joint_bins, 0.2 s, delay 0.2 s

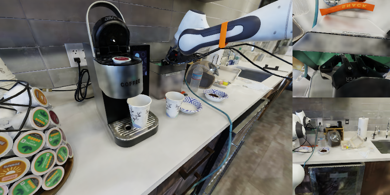R joints 9 53 -4 -52 -1 135 4, 896 95 158, 48 0 -88, -6 100 -3, 30. Camera 333 618 379, 72 -49 -50, -55 -84 3

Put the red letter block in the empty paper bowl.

129 116 127 117 128 135 128 85
